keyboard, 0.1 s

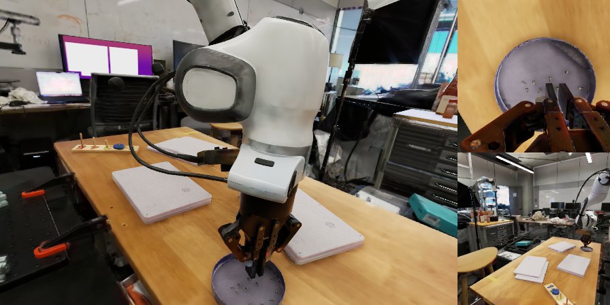R 66 296 294, -2 100 0, 92 1 39, 7. Camera 333, 3 34 94, 100 -8 0

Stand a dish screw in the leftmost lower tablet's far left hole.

-
